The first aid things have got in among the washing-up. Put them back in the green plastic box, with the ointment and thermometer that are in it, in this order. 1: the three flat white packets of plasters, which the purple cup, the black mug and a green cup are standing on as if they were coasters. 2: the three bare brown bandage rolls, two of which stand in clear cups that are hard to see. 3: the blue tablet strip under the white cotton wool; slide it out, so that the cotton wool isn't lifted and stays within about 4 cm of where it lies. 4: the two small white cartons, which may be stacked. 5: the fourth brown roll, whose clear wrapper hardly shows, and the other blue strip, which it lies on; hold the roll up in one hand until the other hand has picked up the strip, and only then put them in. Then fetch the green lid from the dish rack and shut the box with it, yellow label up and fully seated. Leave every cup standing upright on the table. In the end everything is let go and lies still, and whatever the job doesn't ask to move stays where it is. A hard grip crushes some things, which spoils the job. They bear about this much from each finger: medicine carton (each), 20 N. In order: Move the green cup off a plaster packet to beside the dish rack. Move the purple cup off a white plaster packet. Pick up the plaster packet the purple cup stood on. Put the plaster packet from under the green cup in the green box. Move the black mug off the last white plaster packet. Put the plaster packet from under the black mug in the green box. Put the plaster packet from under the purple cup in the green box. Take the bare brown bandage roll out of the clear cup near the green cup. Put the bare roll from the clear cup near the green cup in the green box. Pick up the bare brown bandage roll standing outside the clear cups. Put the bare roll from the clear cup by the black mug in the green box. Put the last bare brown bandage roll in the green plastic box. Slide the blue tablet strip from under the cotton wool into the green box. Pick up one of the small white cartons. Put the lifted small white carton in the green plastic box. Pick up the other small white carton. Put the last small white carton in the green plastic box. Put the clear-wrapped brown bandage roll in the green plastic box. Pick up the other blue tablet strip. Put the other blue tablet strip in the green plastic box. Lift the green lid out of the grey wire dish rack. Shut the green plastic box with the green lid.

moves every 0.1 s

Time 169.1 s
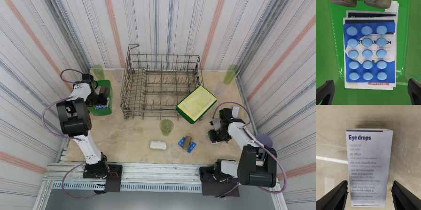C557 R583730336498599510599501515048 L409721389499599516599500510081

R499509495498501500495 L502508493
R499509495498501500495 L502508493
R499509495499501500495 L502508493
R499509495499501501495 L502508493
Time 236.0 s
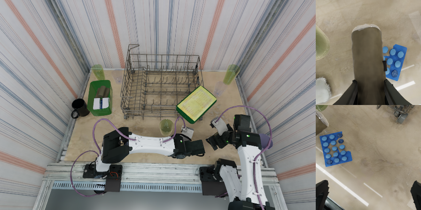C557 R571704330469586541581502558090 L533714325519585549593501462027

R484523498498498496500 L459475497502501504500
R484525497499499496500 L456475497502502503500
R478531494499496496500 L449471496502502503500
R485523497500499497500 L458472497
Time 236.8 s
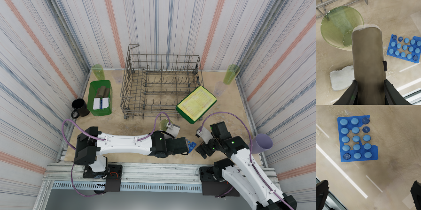C557 R559719322468590529571503570090 L514700324520583551591504459027

R488519500501498498500 L455478499502501503500
R484517504502498498500 L452480499502501504500
R478521503500495497500 L446478498502501505500
R484519503500497497500 L454481498502501504500
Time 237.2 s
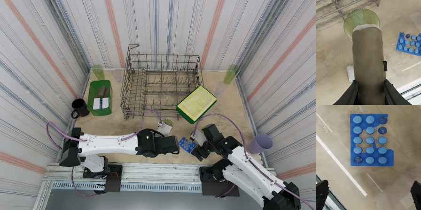C557 R553723320468592523566503575090 L504693323521582553590504457027

R492511507 L454481498502501504500
R498506507504503500500 L451483498502501505500
R499505505504502500500 L446481497502501505500
R500505503 L453485498502500504500
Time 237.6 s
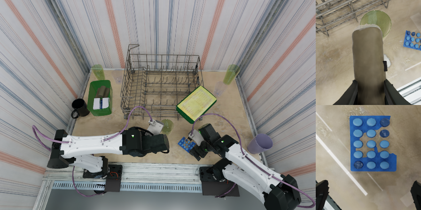C557 R552725322469592523567503574090 L495686323523581554589505455027

R501505502 L452485498502500505500
R501505502 L450487499502500506500
R501505502 L445484498502501506500
R501505502 L453487499501500505500
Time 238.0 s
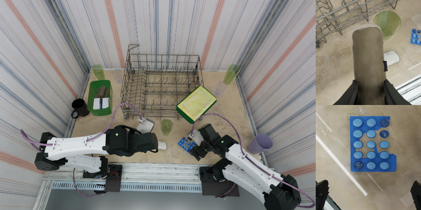C557 R552725322469592524567503574090 L485680322523580555588507453027

R501505502 L452486500502500505500
R501505502 L451486500502500506500
R501505502 L447480500502501504500
R501505502 L455481500502500502500
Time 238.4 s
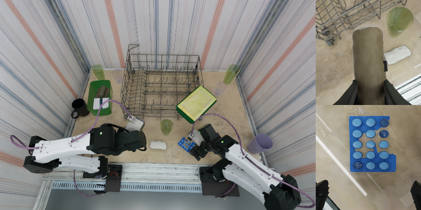C557 R552725322470592524567503574090 L474675323522580557587510452027

R501504502 L455481502502500502500
R500502502 L453483503502501503500
L448482504502501504500
L458485500501503502500
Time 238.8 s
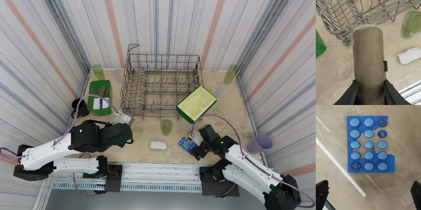C557 R552726322470592526567501574090 L462668326520577561588513454027

L463489499500505502500
L467494500499506503500
L466494502499506502500
L472492501500509500500
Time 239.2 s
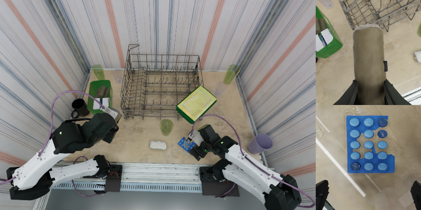C557 R552726322470592526567501574090 L448666330513577562589518459027

L480492502500511497500
L489490505502514495500
L496490509503515493500
L501489512505517492500
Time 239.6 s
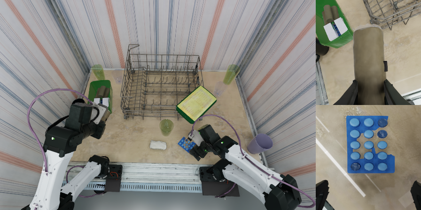C557 R552726322470592526567501574090 L437666332507580559592518465027

L503488517506516492500
L502489522506514492500
L500493530505511492500
L497496536505506491500
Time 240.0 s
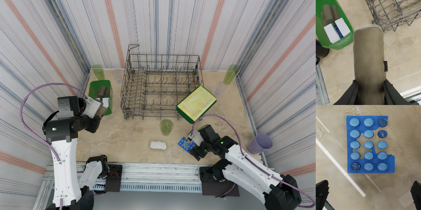C557 R552726322470592526567501574090 L431667339512582555592512462027

L495497540505503491500
L498494531507502492500
L498495532508500492500
L498498535508498492500
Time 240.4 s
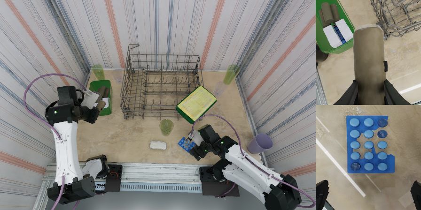C557 R552726322470592526567501574090 L428670348514585552593507463027

L496501540507496492500
L498501533506496492500
L498505534505495492500
L498507535505494492500
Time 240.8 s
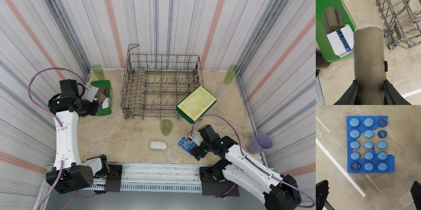C557 R552726322470592526567501574090 L425673360514584552594505467026

L497511540504493492500
L498509532503494493500
L499510533503493493500
L499510534503493493500
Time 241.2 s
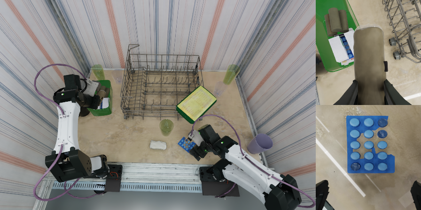C557 R552726322470592526567501574090 L423679370514585551596501473026

L498513540503492493500
L498508533503494494500
L498504534505493494500
L497501538506493494500
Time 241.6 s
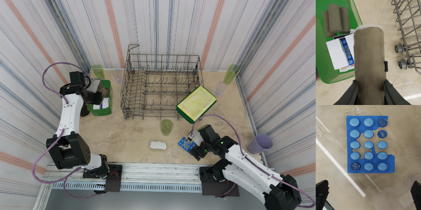C557 R552726322470592526567501574090 L421687380513587548598497479026

L496503545505492494500
L498500536505494495500
L498501535505493495500
L497501537505493494500
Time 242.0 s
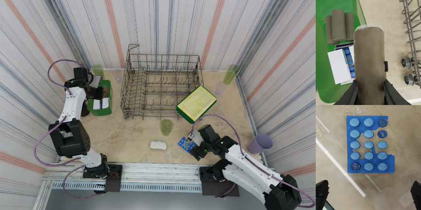C557 R552726322470592526567501574090 L419692390512588547599495485026

L495504544504492494500
L497503536504494494500
L496505533503493494500
L495504532504493494500
